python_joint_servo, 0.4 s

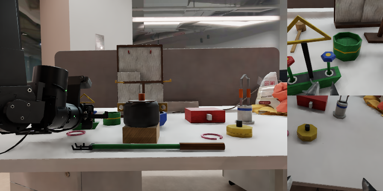R joints -3 16 4 -8 -2 -10, 245 -308 109, 92 -2 -38, 5 -99 16, 79. L joints -20 128 42 77 -16 -1, 471 164 41, 98 -10 -18, -10 -100 0, 14. Camera -32 -14 118, 100 3 -3, 3 -100 -2
right.servo_j([-0.048, 0.275, 0.068, -0.146, -0.033, -0.181])
right.gripper.move(0.079)
left.servo_j([-0.352, 2.229, 0.728, 1.346, -0.284, -0.016])
left.gripper.move(0.014)

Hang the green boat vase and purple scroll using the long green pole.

right.servo_j([-0.066, 0.584, 0.184, -0.115, -0.224, -0.414])
right.gripper.move(0.068)
left.servo_j([-0.278, 2.079, 0.627, 1.279, -0.135, 0.016])
